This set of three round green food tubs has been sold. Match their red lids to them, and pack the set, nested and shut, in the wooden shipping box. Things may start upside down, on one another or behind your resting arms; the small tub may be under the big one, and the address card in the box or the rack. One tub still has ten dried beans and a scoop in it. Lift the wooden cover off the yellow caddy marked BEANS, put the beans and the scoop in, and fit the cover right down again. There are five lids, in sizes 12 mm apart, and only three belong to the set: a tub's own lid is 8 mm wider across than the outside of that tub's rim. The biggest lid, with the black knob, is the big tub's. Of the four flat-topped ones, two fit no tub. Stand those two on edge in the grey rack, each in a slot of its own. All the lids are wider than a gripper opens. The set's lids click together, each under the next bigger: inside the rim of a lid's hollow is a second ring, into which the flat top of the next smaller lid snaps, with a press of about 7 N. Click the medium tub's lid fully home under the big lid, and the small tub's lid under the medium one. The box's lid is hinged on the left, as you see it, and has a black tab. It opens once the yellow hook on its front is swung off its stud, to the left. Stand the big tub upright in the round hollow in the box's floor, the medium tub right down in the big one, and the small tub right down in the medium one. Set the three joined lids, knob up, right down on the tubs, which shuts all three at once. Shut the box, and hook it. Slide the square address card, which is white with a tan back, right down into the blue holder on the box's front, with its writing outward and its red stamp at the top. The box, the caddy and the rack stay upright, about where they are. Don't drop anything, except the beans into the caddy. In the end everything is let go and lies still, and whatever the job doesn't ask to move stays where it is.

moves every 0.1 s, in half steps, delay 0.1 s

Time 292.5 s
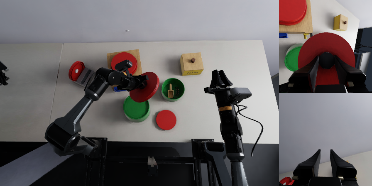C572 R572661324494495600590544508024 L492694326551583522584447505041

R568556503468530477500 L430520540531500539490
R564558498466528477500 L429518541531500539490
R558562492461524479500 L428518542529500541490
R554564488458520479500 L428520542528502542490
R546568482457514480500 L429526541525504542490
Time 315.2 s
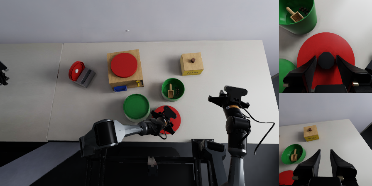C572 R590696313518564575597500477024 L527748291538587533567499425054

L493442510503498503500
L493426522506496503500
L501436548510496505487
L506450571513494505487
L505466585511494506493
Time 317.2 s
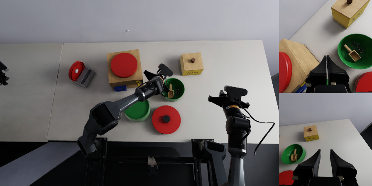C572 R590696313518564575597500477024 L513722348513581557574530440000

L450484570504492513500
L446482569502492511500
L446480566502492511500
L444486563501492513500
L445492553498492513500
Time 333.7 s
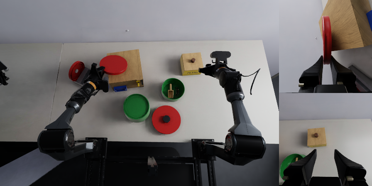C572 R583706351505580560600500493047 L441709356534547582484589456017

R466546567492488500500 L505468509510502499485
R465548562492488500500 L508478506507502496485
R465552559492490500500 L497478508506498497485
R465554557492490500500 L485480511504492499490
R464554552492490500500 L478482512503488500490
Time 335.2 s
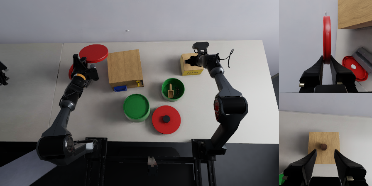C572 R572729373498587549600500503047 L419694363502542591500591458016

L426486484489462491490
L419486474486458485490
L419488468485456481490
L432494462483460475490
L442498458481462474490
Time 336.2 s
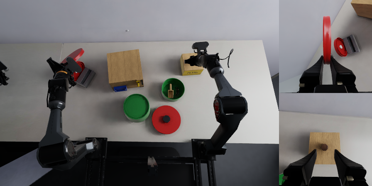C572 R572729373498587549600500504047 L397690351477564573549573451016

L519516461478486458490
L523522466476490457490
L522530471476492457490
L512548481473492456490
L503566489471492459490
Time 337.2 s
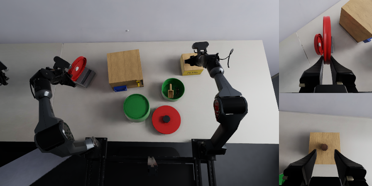C572 R572729373498587549600500504047 L397705346509586549585519451016

L500542511490498477490
L503538506491500484490
L504536502492500488490
L504536499492500488490
L501534499493500490490
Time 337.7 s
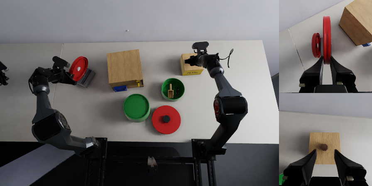C572 R572729374498587549600500504047 L396713349518587547588506454016

L501534499495500491490
L501532499495500491490
L501534499495498491490
L501532499493498493490
L502528496495500494490
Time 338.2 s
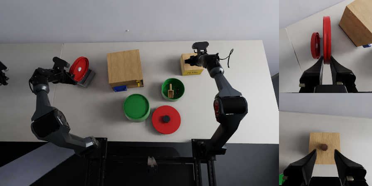C572 R572729374498587549600500504047 L395715350521586547589503454016

L503524494495500494490
L505520493496500496490
L503518492494500497490
L503518492494500497490
L505518493493500495490
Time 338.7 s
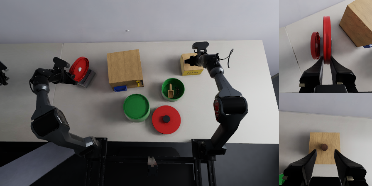C572 R572729374498587549600500504047 L395717351521586547589503455016

L505516493494500497490
L503512494
L502506496
hold
hold
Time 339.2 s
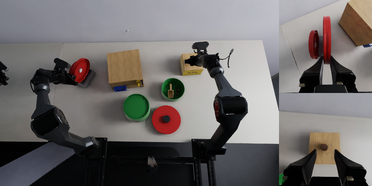C572 R572729374498587549600500504047 L396719350522587545589501455016

hold
hold
L500502494503502497490
L500504492506502495490
L500508494506502495490
L501508499507502496490
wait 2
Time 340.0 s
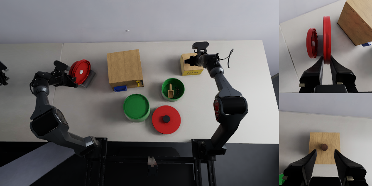C572 R572729374498587549600500504047 L396721348526585546588498453016

L498498504
L497496503
L497496503
L499496501
hold
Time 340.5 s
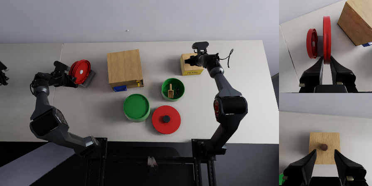C572 R572729374498587549600500504047 L396721349526584547589499454016

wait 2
L500502500
L500506500
L500510503
L500512503
L501514501
L500520500
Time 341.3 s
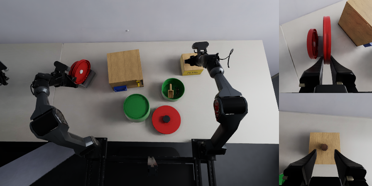C572 R572729374498587549600500504047 L395722349525584548589500454016

L500522500
L501524499
L501526499
L500526500
L500520500
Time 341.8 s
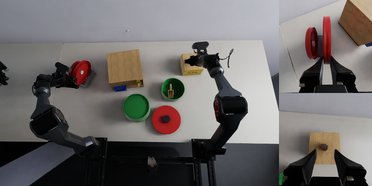C572 R572729374498587549600500504047 L396725349525584548589500454016

L500514500
L501510499
L501510499
L501510499
L501508499
L500504500
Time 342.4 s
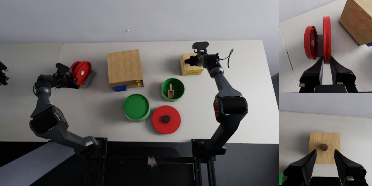C572 R572729374498587549600500504047 L396726349525584548589500454016

hold
L501500499499500501514
L501500499500500500514
L501500499500500500511
hold
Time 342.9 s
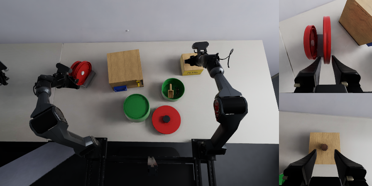C572 R572729374498587549600500504047 L396727349525584548589500454028

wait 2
R498514507
R497524514
R495530515
R497528511
R498524513
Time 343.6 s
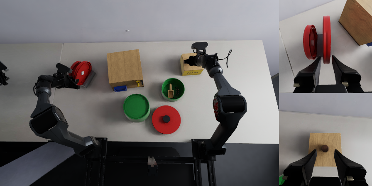C572 R571732375498587550600500504047 L396727349525584548589499454029

R499522514
R501522516
R499522514
R499522514
R499522514
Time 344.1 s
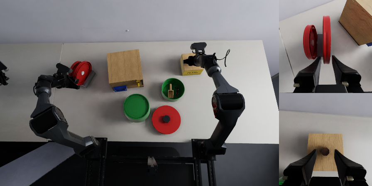C572 R571735376498587550600500504047 L396727349525584548589499454029

R502518511
R501512507
R501508507
R501508504
R501508504
R501508504
R501506504
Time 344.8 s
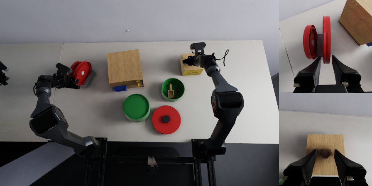C572 R571736378498587550600500504047 L396727349525584548589500454029

R501504501
hold
hold
R500502500500498500460
R500502500500498500460
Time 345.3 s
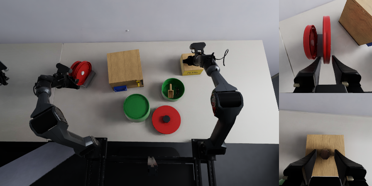C572 R571737378498587550600500504039 L396727349525584548589500454029

R500502500500498500469
R499502499500498500480
R499500499500498500480
R499502499500498500480
R499496499 L493484493
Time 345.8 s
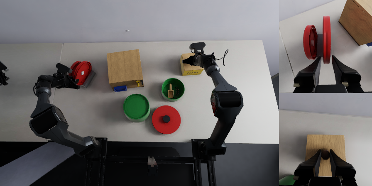C572 R571737378498587550600500505022 L396727349525584548589500454029

R499492499 L488466484
R499490499 L494440484500496503500
R499488499 L499420487500492503500
R499486499 L506428492500492503500
R504476499 L531444498497488497500
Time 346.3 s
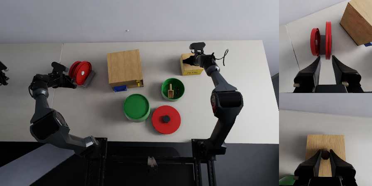C572 R571737378498587550600500505022 L393717347521584550590503457029

R510464499 L562458505495486494500
R511454500 L580460510493484490500
R511458500 L556472508496488493500
R530456503504500499490 L556488505492490491500
R548456505506500497490 L568500503491490490500
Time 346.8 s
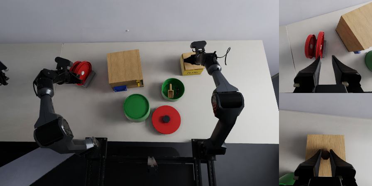C572 R572734378497587549600499506022 L405709348519585549594499465029

R562454505507498496490 L582506503488488487500
R548458505506500497490 L565504503491490490500
R555460504504498496490 L562512500489490491495
R564460504506496495490 L567520496486490491495
R579458503506496495490 L578526493483488491500
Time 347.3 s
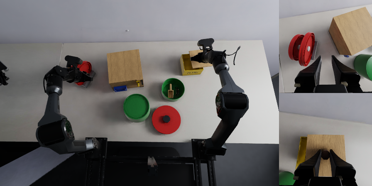C572 R582730379499586551600496508022 L419711348523587544595490472026

R562464503504498496490 L558522495488490492500
R561474501503496497490 L561522495489490494500
R565486500502494496490 L568522494488490492500
R576496500500492497490 L581524491485488492500
R562500500499494499490 L561522493489490494500
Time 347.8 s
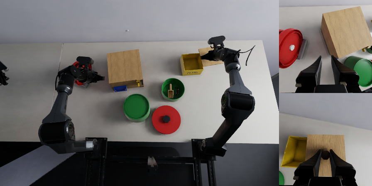C572 R596726380500585553599493512022 L433713346525589538596482479025

R554518499499492501490 L563514494492490494500
R551530502497488503490 L570506496493488493500
R557542502496486504490 L582500495495488491500
R545532502496490504490 L562500497496490493500
R537536499497490506490 L564500493496490493500
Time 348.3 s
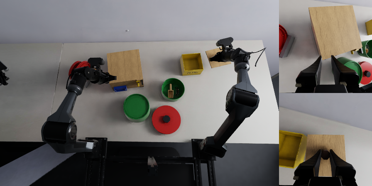C572 R610734381496586551598493520022 L450714343527590535596476487025

R531544498497488508490 L570500487495490491500
R531556498497486508490 L581500482495488488500
R524544497497490508490 L561502487496492493500
R517536495498492507490 L562508484495490494500
R511530498500492506490 L566514480492490494500
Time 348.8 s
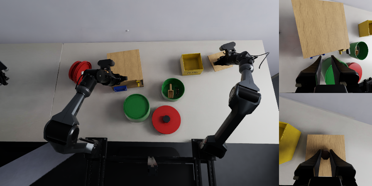C572 R615744380489587548596498527022 L462714340530589534595470493025

R510532499501492507490 L576518473490488493500
R508522500500496506490 L557520480492490494500
R506516500 L556534484492488497500
R503510500 L554544488492488500500
R503508500 L556548490491488502500
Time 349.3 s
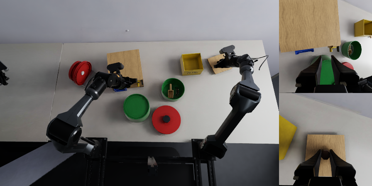C572 R616752380485587547595500530022 L475716335532589532594466501025

R504508502 L549544491493490501500
R504504502 L531532496496492501500
R504502499 L522528504499494501500
R503500497500500503490 L518530505
R502502496 L517532506498496504500
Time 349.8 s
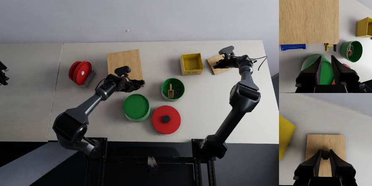C572 R616753380484587547595500531022 L483723334530590531594466508025

R503502494 L514530506
R502504493 L511526506
R502504493 L512522508
R500506492 L515522508500498503500
R500506492 L515522508
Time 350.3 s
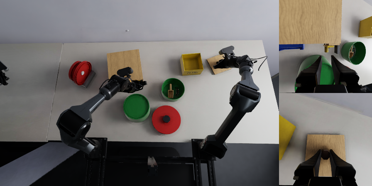C572 R616753380484586548595500531022 L485727334528591530594468510025

R500506492 L512516508
R500506492 L510510507
R500506492 L507506507
R500506492 L507504507
R500506492 L507504507
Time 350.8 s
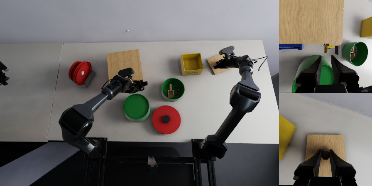C572 R616753380484586548595500531022 L486729334527592530594469511025

R500506494497502503516 L507504507
R500506494497500503516 L504504504
R500504494496500501512 L503502503
hold
R497494503
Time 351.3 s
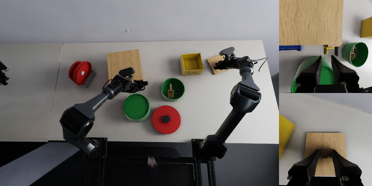C572 R617755379484587547595501530036 L486729335527592530594469511024

R497496503
R497496503
R498494504
R497496506
R498496504
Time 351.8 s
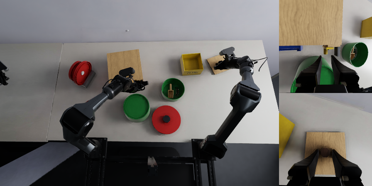C572 R617754379484587546595501531036 L486729335527591530594469511024

R500498503
R500498503
hold
R503482494 L500496497500500503500
R506464486503502500500 L499492493500502508500
R502438476 L497496494500502511500
R501420469503504500500 L495502494498500513500
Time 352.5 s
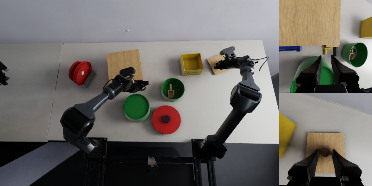C572 R617752378484587547595501531036 L487728335526591532595470510024

R503426470503506500500 L493506495497500511500
R494430467501510499500 L493508495495500507500
R485430463500512497500 L493506495496500504500
R479424460502514496500 L493504493
R484444474503510497500 L493504493
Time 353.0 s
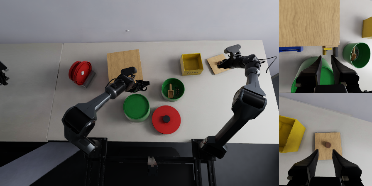C572 R616737372487586548597501526036 L487729336522592532596474509024

R481446474504510496500 L493504493
R479442465504512496500 L495502494
R475430458504514496500 L494502497
R486446473504510496500
R484450468507512496500
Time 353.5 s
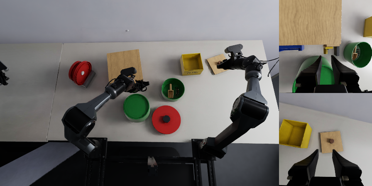C572 R611724365491586550598499519036 L487729335521593530596475510024

R478448458507514496500
R472440449507516496500
R483452467507510496500
R483454464507512496500
R479454454509514498500
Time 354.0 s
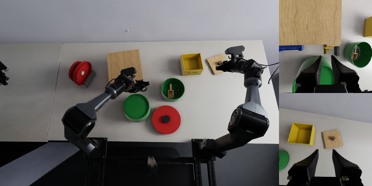C572 R606714357497584554599497511036 L487729335521593530596475510024

R474446442510516496500
R482460460510512496500
R483464455510512496500
R481464447511514498500
R476458435514516498500
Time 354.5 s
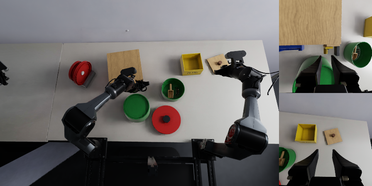C572 R600705346503582558600495502036 L487729335521593530596475510024

R483468455511512498500
R484474453513512499500
R481474441514514498500
R477472428517516498500
R485478451513512499500
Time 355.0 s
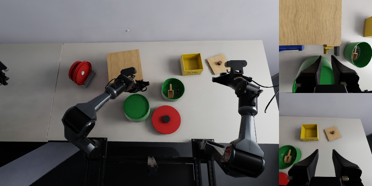C572 R596699335508578563600495493036 L487729335521593530596475510024

R486484450514512501500
R485488446517514501500
R485490440517514501500
R488492449516512499500
R493494469513508499500
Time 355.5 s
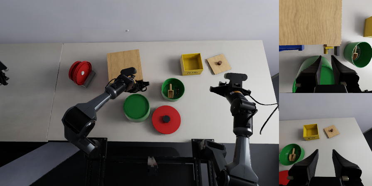C572 R592697322513572568599497484036 L487729335521593530596475510024

R495496474511506500500
R497498479511506500500
R497500479510506499500
R498500480510506499500
R498498483510504499500
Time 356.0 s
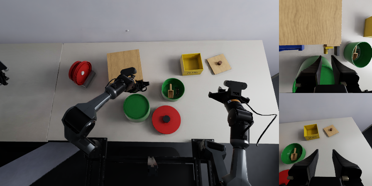C572 R590697316516569571598499479036 L487729335521593530596475510024

R498498486508504500500
R498498486508504500500
R498500486508504500500
R500500492507502499500
hold
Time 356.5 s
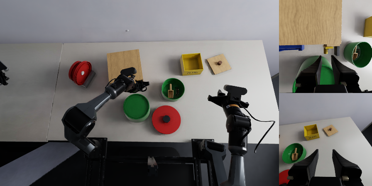C572 R590697313517567573597501477036 L487729335521593530596475510024

R501496501
R501496501
hold
hold
hold
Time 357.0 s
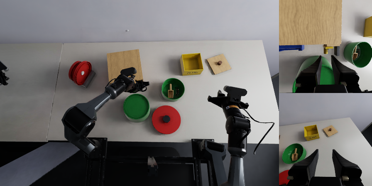C572 R590697312517565574597501476036 L487729335521593530596475510024

hold
hold
L501514510
L502528517
L502526517
L506526521
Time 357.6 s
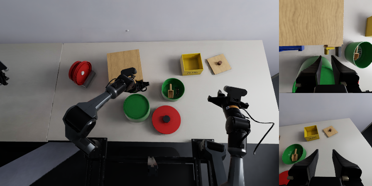C572 R590697313517565574597501476036 L486732335520594529597476510024

L508524523
L509518522
L506508519
L506500516
L499500514
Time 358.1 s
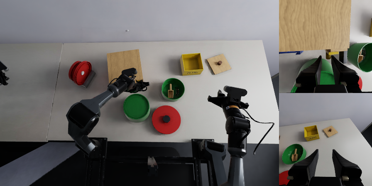C572 R590697313517565574597501476036 L486736336520594528597477510024

L492500512
L491502511
L488504508
L486504505
L480504505
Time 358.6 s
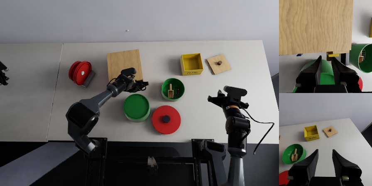C572 R590697313517565574597501477036 L485736337521593529597476510024

L480504505
L486502505
L493500504
L497496506
L497496506
